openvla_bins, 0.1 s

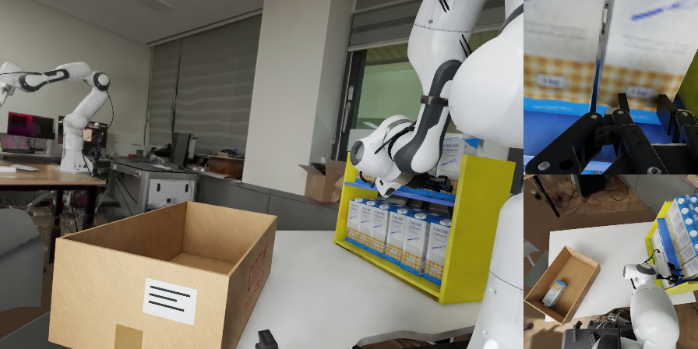R 565 43 864, 90 29 33, 36 -3 -93, 33. Camera 359, 12 -99 -7

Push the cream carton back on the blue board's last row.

130 128 129 128 128 129 98
